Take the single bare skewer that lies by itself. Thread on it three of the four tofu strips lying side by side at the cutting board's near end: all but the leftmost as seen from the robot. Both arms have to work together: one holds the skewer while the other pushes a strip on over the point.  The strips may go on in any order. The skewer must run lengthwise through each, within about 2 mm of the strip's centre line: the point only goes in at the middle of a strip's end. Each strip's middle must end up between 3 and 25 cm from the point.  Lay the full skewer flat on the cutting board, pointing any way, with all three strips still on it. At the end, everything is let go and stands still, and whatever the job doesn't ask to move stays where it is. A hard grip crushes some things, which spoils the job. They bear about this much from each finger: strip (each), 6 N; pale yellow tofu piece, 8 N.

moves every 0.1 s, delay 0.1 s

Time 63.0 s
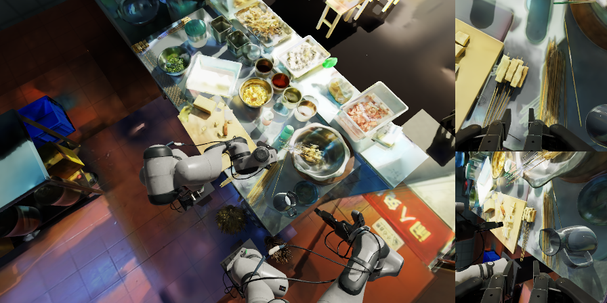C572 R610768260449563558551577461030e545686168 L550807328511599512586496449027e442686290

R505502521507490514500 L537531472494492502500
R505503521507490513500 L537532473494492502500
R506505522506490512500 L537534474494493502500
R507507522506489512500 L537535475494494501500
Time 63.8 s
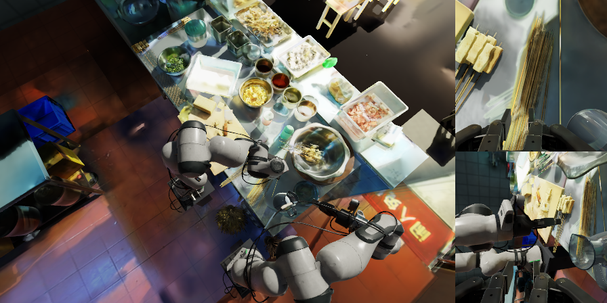C572 R608770272424536554530593481030e561690211 L565826314505600507591498460027e470686316

R506506518507491513500 L534542480496499499500
R506503516507491512500 L531539483
R506500513507492511500 L528533486
R506498511506494509500 L525526490
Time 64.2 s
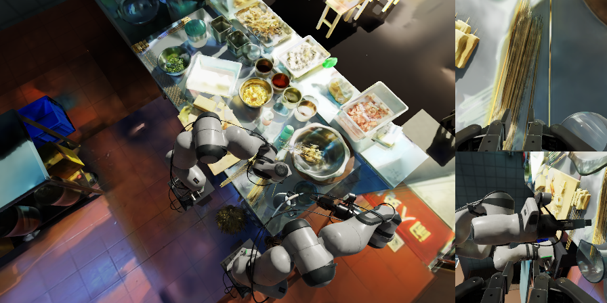C572 R608773277416522550519597488030e570699224 L571838309504600503592497460027e484693329

R506496509506495508500 L522520493
R506495506505496506500 L519513496
R505494507506496506500 L515506498
R504494508506495507500 L512501500502499498500
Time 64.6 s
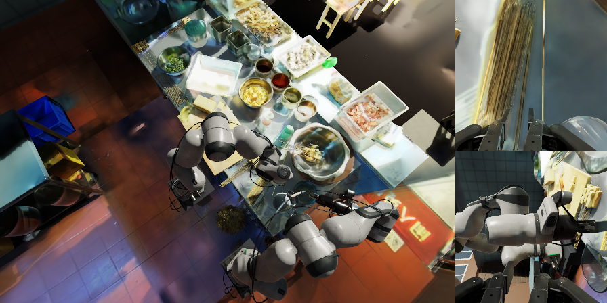C572 R608775280413515546512599491030e575705229 L575845306504600501592497461027e491699332

R504495509506495508500 L510499501502499497500
R504496509506495508500 L509498501502500497500
R504497509506495508500 L508497501502500498500
R504497509506495508500 L507497501
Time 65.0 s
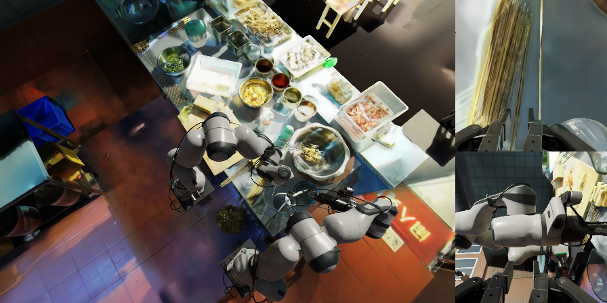C572 R608775282410507544506600495030e578709231 L576846306504600502592497461027e492700332

R505496506505496506500 L504498501
R505495503504497504500 L502499501
R505493501503498502500
R505491500503499502500
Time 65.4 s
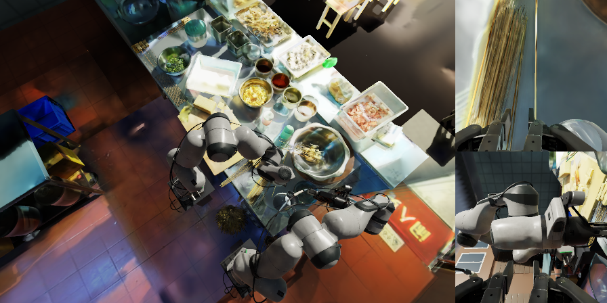C572 R607776284409502541501600497030e581713233 L578845306506600503592496461027e492700331

R505490500503499502500
R505490500503500502500
R504493500
R503496500
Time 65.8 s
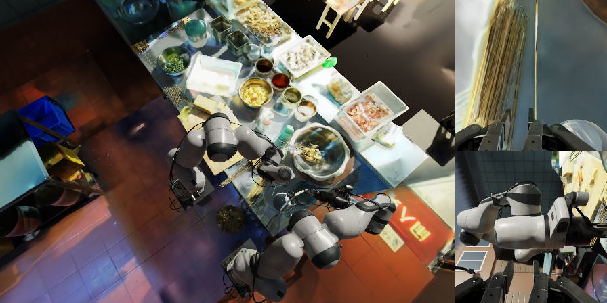C572 R608775284409501540500600499030e582713233 L578845306506600503592496461027e492700331

hold
hold
hold
hold
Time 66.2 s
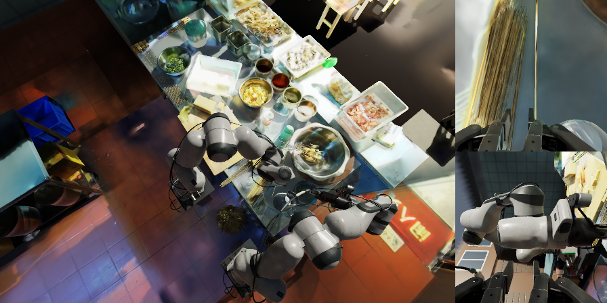C572 R609774284409499541500600500030e582714232 L578845306506600503592496461027e492700331

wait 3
L501502500
L503504499
L506506499
L508507498
L510509497
